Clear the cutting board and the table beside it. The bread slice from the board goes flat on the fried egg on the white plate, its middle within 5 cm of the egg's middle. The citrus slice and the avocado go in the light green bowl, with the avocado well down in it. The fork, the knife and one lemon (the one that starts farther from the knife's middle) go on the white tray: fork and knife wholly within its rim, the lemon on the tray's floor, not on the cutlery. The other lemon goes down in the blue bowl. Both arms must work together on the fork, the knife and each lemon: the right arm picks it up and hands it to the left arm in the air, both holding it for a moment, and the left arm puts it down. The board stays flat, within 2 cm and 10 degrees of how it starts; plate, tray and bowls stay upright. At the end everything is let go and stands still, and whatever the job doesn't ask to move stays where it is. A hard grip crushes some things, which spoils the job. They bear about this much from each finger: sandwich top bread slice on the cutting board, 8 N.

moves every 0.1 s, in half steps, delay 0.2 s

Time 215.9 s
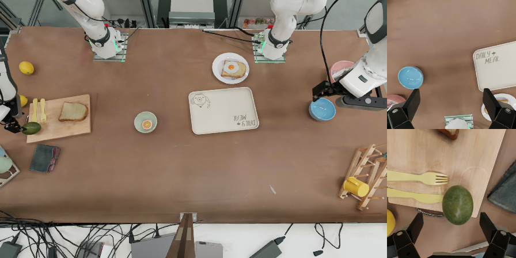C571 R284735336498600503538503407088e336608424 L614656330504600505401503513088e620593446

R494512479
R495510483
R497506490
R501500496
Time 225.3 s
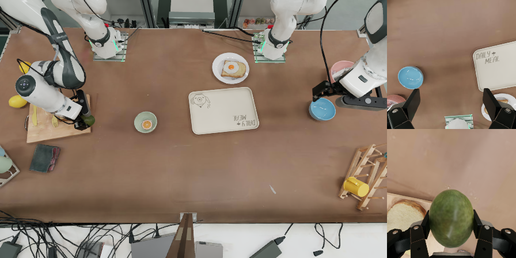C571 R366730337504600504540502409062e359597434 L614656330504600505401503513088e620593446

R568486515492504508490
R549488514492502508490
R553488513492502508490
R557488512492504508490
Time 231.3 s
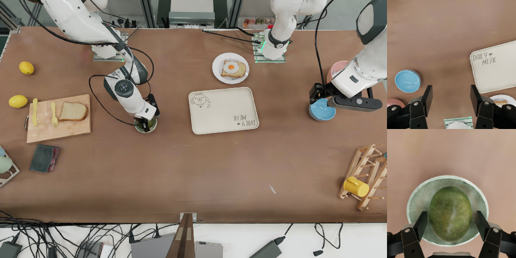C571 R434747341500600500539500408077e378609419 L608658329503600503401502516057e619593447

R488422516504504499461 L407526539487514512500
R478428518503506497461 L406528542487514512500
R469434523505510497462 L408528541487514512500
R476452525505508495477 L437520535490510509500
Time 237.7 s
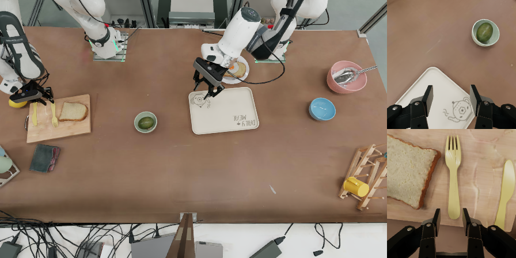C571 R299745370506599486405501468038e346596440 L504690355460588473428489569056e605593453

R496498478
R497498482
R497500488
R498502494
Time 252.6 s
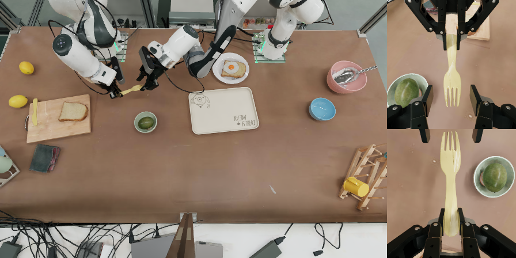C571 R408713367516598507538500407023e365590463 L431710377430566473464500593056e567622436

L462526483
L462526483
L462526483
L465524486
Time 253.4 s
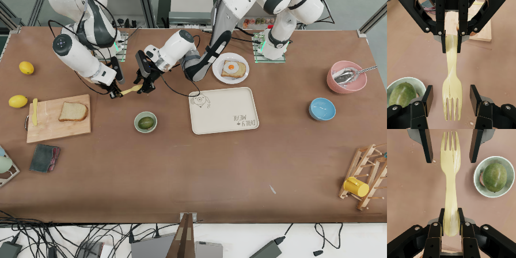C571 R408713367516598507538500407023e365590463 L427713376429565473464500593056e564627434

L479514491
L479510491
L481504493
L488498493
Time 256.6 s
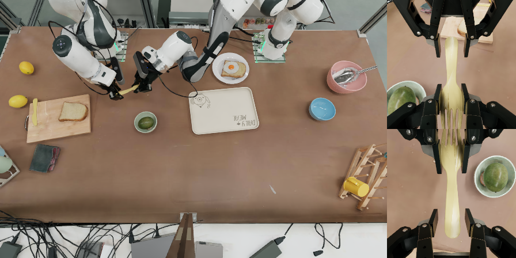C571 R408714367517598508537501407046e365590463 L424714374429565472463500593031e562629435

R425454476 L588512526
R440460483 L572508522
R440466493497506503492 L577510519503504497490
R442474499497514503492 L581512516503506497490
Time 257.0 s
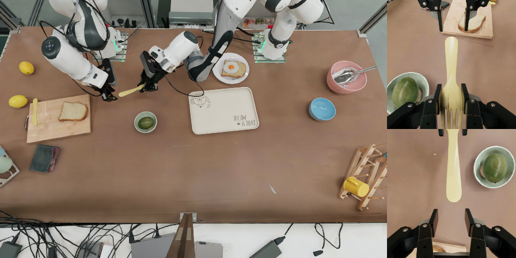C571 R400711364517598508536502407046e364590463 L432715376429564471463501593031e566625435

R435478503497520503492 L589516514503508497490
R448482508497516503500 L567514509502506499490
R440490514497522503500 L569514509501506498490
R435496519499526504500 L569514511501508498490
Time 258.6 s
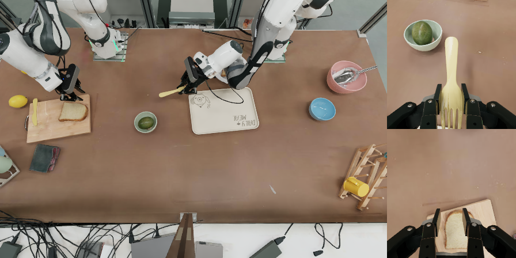C571 R360714364519598502490504401038e359589467 L480726380429568481474500597031e594612423

R425502512495534505500 L576502496498506501490
R439502512495526505500 L559500495
R435504511495528505500 L562500494498504501490e561498482
R432506510495530505500 L564498493498506501490e567500480
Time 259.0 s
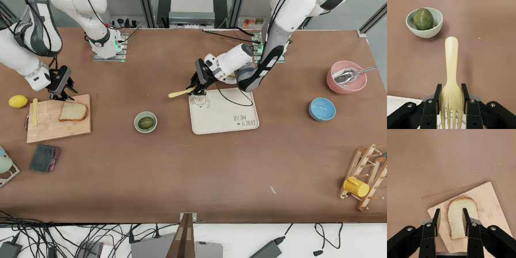C571 R349716365519598499476504403038e358589467 L492729380430569484477500597031e601611420

R424508510495534505500 L573500495498508501490
R438508508497526505500 L561502488498506501490
R436510507497528505500 L562504484496506501490
R433512503499530504500 L560506486496506501490
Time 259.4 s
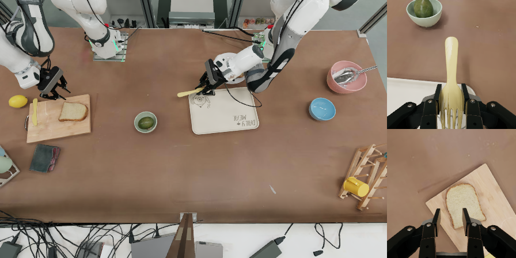C571 R339717367519598495462503408038e357589467 L504731382430570486480499598031e610611418

R422516502499534504500 L567506488497508503490
R436516502499526504500 L550502487497506503490e575518478
R430516500500528506500 L553508482499504504490e584526473
R425514497499532504500 L554516484499506504490
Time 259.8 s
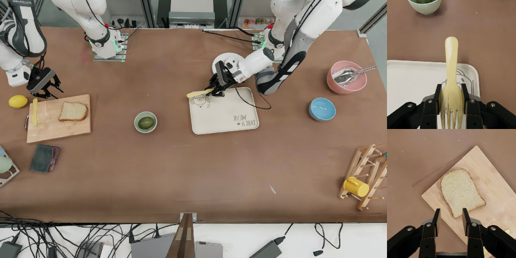C571 R328719368518598492449502414038e356589467 L516734382431571488483500599031e619610417

R416514495499536504500 L560526484499508504490
R405514494499538504500 L547536481500508506490
R401516493499538504500 L532542479500506506490e574562451
R404516490499538504500 L517544479500506508490e561566451
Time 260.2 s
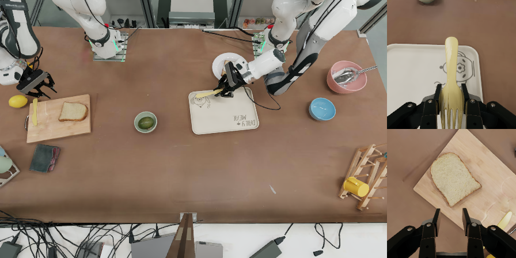C571 R317722370516598490437502423038e354590464 L528737383432573490486500599031e629611416

R406516490499540502500 L504550482500504508490
R406516488499540502500 L497552480500502508490
R410516487498540501500 L492554477498502509490e513566447
R409518485498542501500 L484554471496500507490e505568449
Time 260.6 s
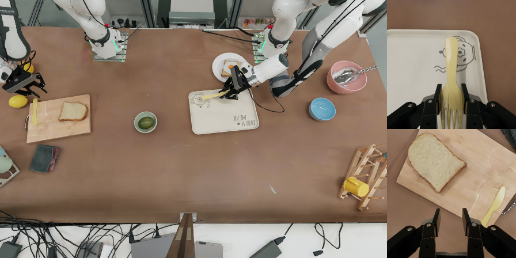C571 R302724372512599488424501435038e351590459 L535743383432573492488499599031e636616412

R409518483498542501500 L478554471496500507490
R412518482496540501500 L474552474498500509490
R414526481496544501500 L475542476498498509490
R415534483496548501500 L477534469498498507490
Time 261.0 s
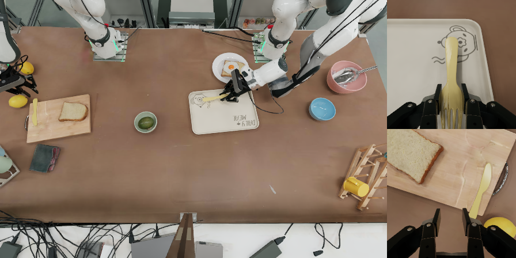C571 R289727373509599487413502451038e347592453 L537750384432573493489499599031e636621408

R437528482496538501500 L476524465496496507490
R449536480498526501500 L478516463495496505490
R459540480496516499500 L478512463495496505490e513536480
R463540479496512499500 L478512464497498505490e520536482
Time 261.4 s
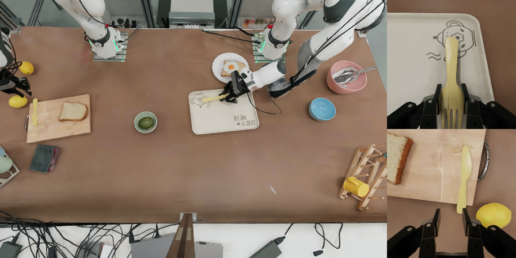C571 R277732374506599485405501468038e343594446 L537754385431572494490498599031e636625405

R472530481496508501500 L480510470
R480528480 L481508474
R488524478 L485508473
R494522477494500502500 L487508481
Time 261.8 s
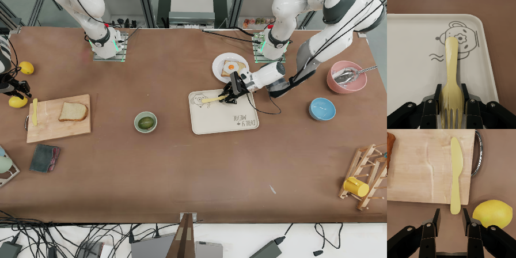C571 R273738374506599486403502474038e340597440 L536754383430571493489500599031e636627404

R496520478494500502500 L491506490
R496518478494500502500 L495502497
R496516478494500502500 Le515504502
R496516478492500502500 L503498503e514498505
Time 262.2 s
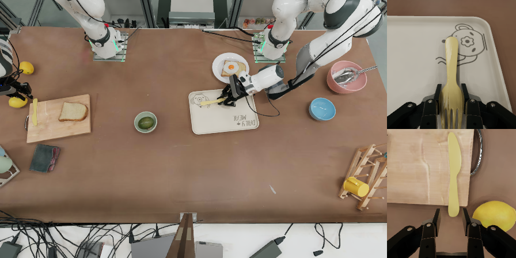C571 R272742374506599486403503475038e339599437 L534756380429570492488499599031e639630403

R496516478492500502500 L503496505
R497510480494500502500 L507496511
R497504480 L507500511
R497498480495500503500 L506500509
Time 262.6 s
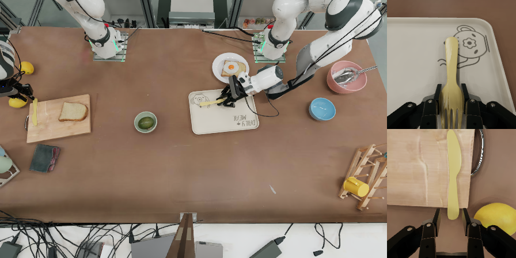C571 R272745374506599486403502475038e338600435 L533756379429570492488500599031e640632402

R498496478495500503500 L503498505
R499496480494500502500 L502498501
R501496479494500502500 L501496498
R500496484 L501496498
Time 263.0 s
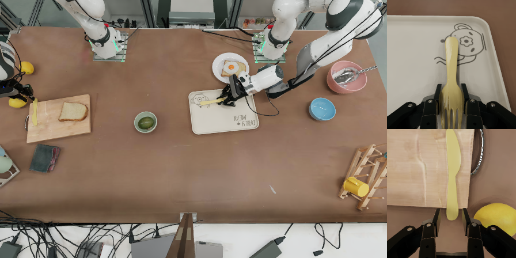C571 R271745374506599486403502474038e337601434 L534756380429570493489499599031e641632402

R499498490 L503496497
R499500496 L503496497
L503496497
L503496497
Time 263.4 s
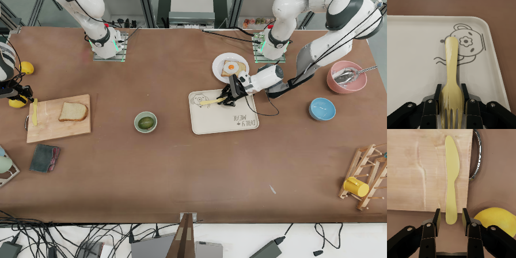C571 R271745372505598484403501474038e337601434 L534756380429570493489499599031e641631402

L501496498
hold
hold
hold
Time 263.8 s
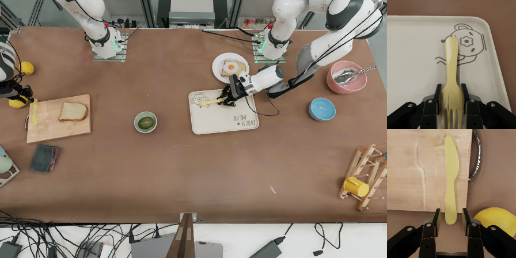C571 R271745372505598483403501474038e337601434 L534756380429570492489499599031e641631403

hold
hold
hold
hold
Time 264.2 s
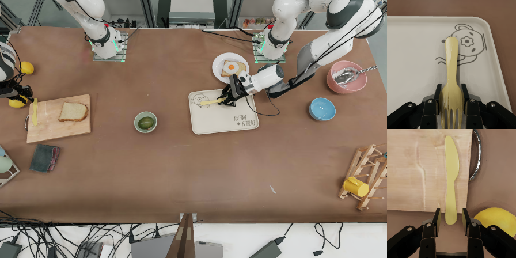C571 R271745372505598483403501474038e337601434 L534755380429570492489500599031e641631403

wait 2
R500514500 L500500500500500500516
R500530500 L500500500500500500516
R500542500 L500500500500500500516
R499548502 L500500500500500500509
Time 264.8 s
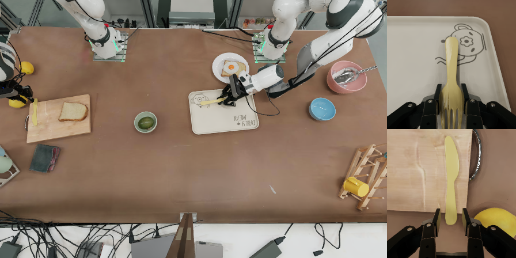C571 R271745372505598483403501475038e337601434 L534755380429570492489500599034e641631403

R496542501 L506488500
R496532499 L515476502
R496520499 L523462502
R498512499 L533452506
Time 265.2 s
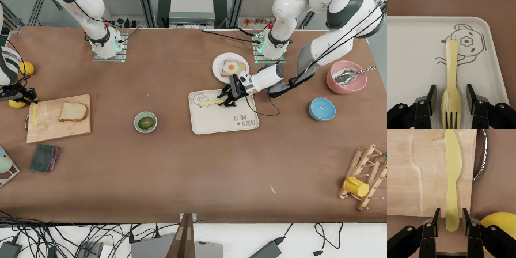C571 R272752372505598483403501475038e335604430 L534755380429570492489500599046e641630403

R498508499 L537446507
R499504498 L537446507
R499504498 L531450506
L524458504
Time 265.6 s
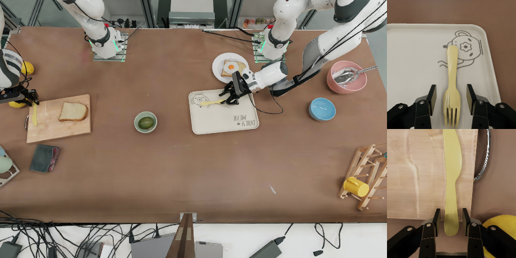C571 R271755372505599484403501475038e333605428 L536748380428569492488499599046e647627407

L518464504
R498502501 L513470503
L510474499
L510476497
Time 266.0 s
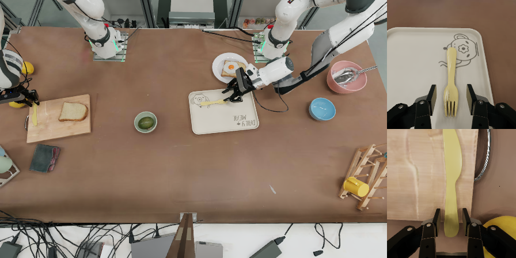C571 R271755372505598483403501475038e333606428 L539742381429570492488499599046e654623413

L509476495
R501504502 L509476495
R501504502 L509480494
R501506502 L508486492
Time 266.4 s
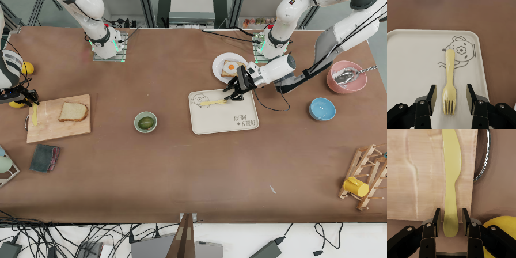C571 R271755372505598483403501474038e333606428 L540739382429570493488498599046e657623416

R501506502 L506490492e509494510
R501506502 L504492491e504494507
R501506502 L502492491e504496507
R501506502 L503492489e504496507
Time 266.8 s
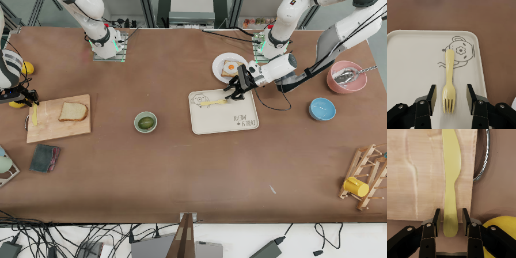C571 R271755372505598483403501474038e333606428 L541738382429570493488498599046e659622417

R501506502 L503494489
R501506502 L504496491e501496504
R501506502 L502500493e498498501
R501506502 Le496498499
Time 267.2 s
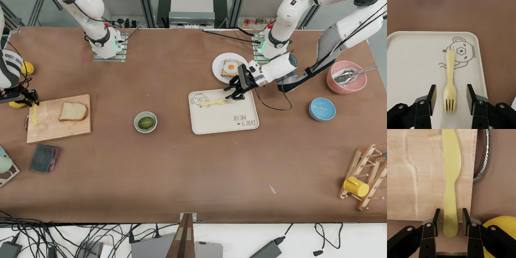C571 R271755371505598483403501474038e333606428 L541737381429570492489499599046e660622418

R501506502 L496500501e493498498
R501506502 L495500503e493498498
R501506502 L495500503e493498498
R501506502 L495500503e493498498
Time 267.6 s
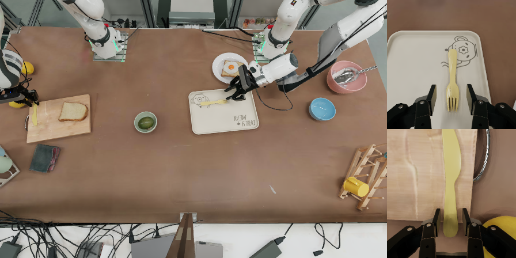C571 R271755371505598483403501474038e333606428 L542737380430571492489500599046e660622418

R501506502 L496500501e493498498
R501506502 L496500501
R501506502 L496500501e493498498
R501506502 L496500501e493498498
R501502502 L496500501
R501500502 L496500499
L496500499
Le493498496
R501500502500500500462 Le493498498
R501500502500500500462 Le493498498
R501500502500500500463 Le493498498
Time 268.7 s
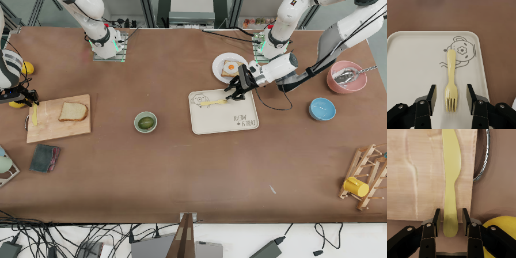C571 R271755371505598483403501474037e333606428 L541737381430571492489500599046e660622418

R501502504502500499478 Le493496498
R501502504502500499478 L501500496e491494498
R501502504502500499478 L501500496e492494500
L501500496e492494500
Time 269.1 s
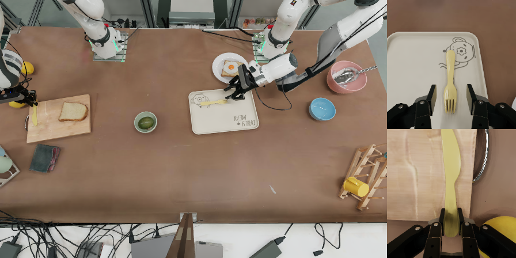C571 R271755371505598483403501474022e333606428 L541737381429570493489499599046e660622418

hold
Le492494500
Le492494500
Le492494500
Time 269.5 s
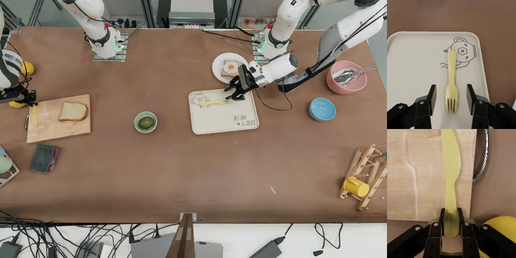C571 R271755371505598483403501474022e333606428 L541737381429570492489500599046e660622418

Le492494500
Le492494500
Le492494500
Le492492500
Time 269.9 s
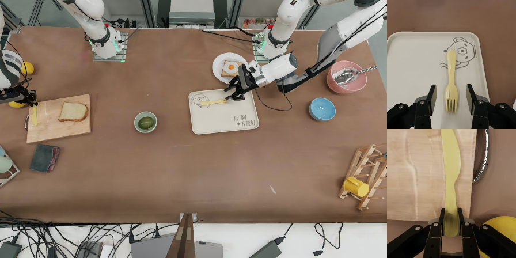C571 R271755371505598483403501474022e333606428 L541737381429570492489500599046e660623418

Le492492500
Le492492502
Le492492502
R501478504 L482492501500498500510e468480496
R501456504 L465486501500496500510e444470492
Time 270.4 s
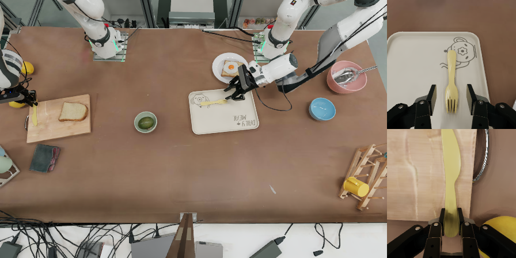C571 R271755371505598483403501474022e333606428 L541737381429570492489500599046e660623418

R505426503 L442478501500494500509
R512398497 L432474500499494496500
R514398492 L451480494496494493500
R532388489494498500490 L452476490495494489500
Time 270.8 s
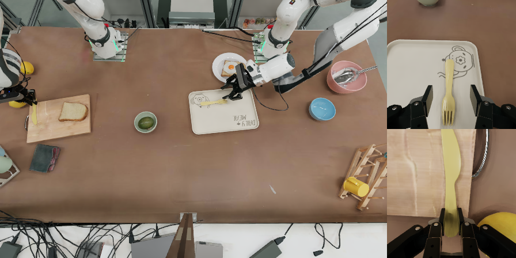C571 R270753373505599486403501474022e334605429 L534735382426567493488497599056e656622415

R550388495494494500490 L453472486493490488500
R550410501496496499490 L471478483493490488500
R571418502494484500490 L461474486493490488500e412436536
R586426504496470499490 L457470487493490489500e415440537
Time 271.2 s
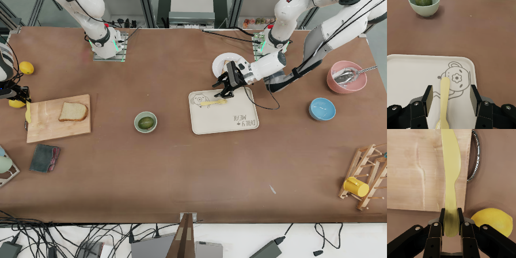C571 R271742371505599486404501473022e338600435 L523731383425566492486496599056e644619413

R578438506496472499490 L465474486493492489500
R588444503494468500490 L462472489494494491500
R596448501494464500490 L460470488494492491500
R600452502494462500490 L459468486494490491500
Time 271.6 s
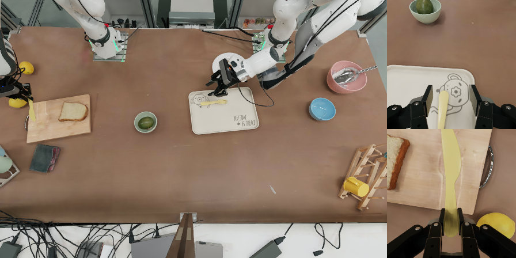C571 R280736370507599487407502463022e342596441 L515728382426566490484497599056e634615413

R610452500494462500490 L453466488494490491500
R612452499494460500490 L449464489494490491500
R608452500494462500490 L453464488494490491500
R608452502494460500490 L455464485492490494500
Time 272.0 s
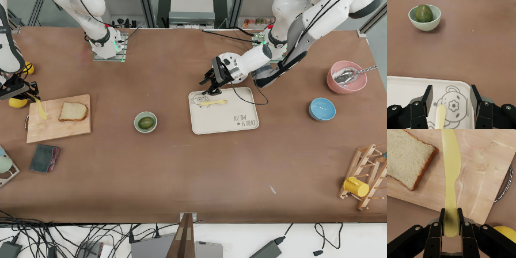C571 R292734369510599488415502448022e346594446 L506725383426566489482497598056e627613415

R609452504494458500490 L454466483492490494500
R602452504494460500490 L458468482494490493500
R604452503494460500490 L456466483494490493500
R605454505494460500490 L454464481494488493500
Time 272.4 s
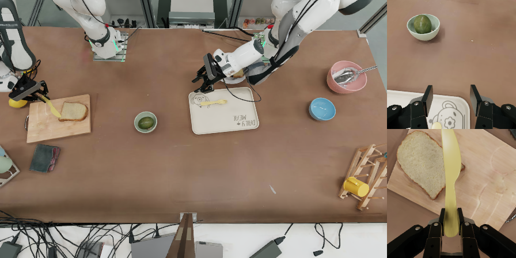C571 R307732368512599491426503433022e350592451 L496721383426566487480497598056e618611417

R600454504494462500490 L456466483494488493500
R603456506492460500490 L452464484494490491500
R603456506492458500490 L450460484494490493500
R599456507494460500490 L454460483494490493500
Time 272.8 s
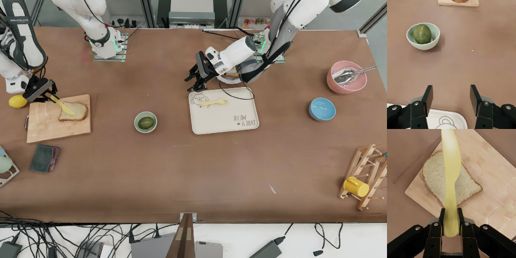C571 R321730366515599493439504421022e353591455 L487718383426565485477497597056e611610419

R599456507494460502490 L454460483494490493500
R601456506494460502490 L452460484496488493500
R595456506494462502490 L455460485496490493500
R597456507494460500490 L451456486496490493500
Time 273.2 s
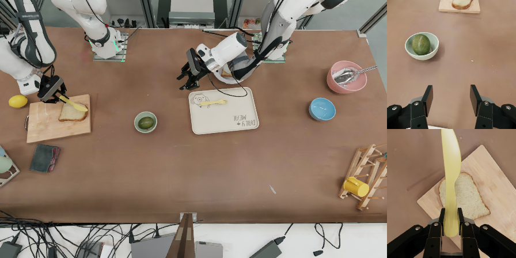C571 R335728365517599496455504411022e355590458 L478714383426565482475498597056e603609422

R597456507494460500490 L451454486497490495500
R591458509492460500490 L453454486497490495500
R593458506492460500490 L451452488497490497500
R597458507494460500490 L449452489497490497500
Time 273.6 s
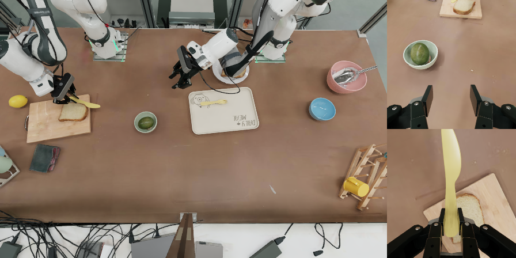C571 R349726364518598499472504404022e358590460 L468711382427565480472498596056e596608426

R593458506494462500490 L451452488497490497500
R594458504494462500490 L449452489499490496500
R595456499494460500490 L447450489499490496500
R590454497494462500490 L449450489499490498500
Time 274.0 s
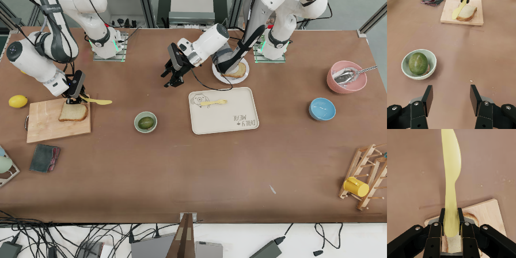C571 R363724364517598502490503401022e359590461 L459708382428565477469499595056e589609431

R592454496494460500490 L449454487499490498500
R594454494496460499490 L451458486500490500500
R590456495496460499490 L453464486500492500500
R592458494496460499490 L454474483502492499500
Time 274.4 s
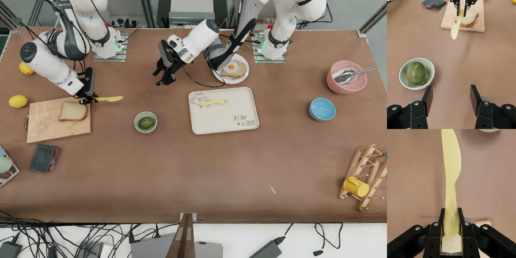C571 R376722364517598504508503400022e361590461 L450704382429565474467500594056e582609436

R592462494496458499490 L453486479502494499500
R579468495498462499490 L456494476502494501500
R574472499498472499490 L456504474
R564474499498480499490 L458508474
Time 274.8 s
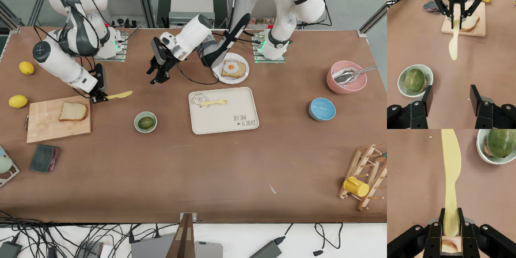C571 R390718364516598507527502404022e363590461 L444702382430565473465501594056e577611440

R556474502498486499490 L460508473
R544474501498490499490 L469502477
R538474502498494499490 L473498478
R534474503 L478496481
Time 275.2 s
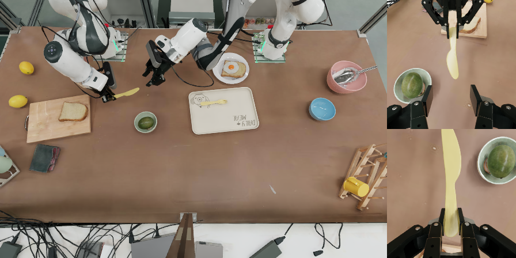C571 R399717365516598508536502407022e364590460 L439705380429565472464501593056e573615439

R533474506 L483494482
R533474506 L483492482
R533474506 L485492483
R533474506 L485492483
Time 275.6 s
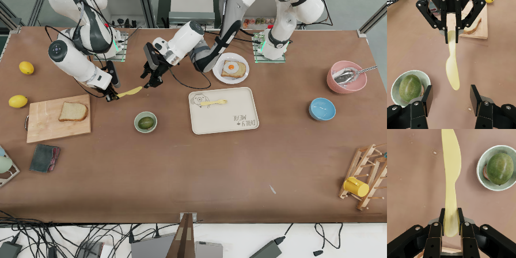C571 R403717366516598508538502408022e364590460 L436707379429565472464501593056e571617438

R533472506 L485494483
R528472505 L487492483
R523474502 L490490484
R517474502 L492488486
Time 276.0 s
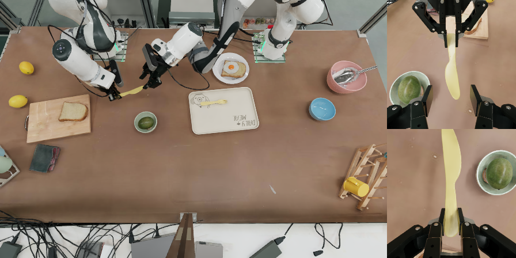C571 R405717366515598508538502408022e365590460 L435708379429565472464501593056e569619438

R515474500 L494486487
R513474501 L494484487
R513474501 L495486489
R511476503 L498490494
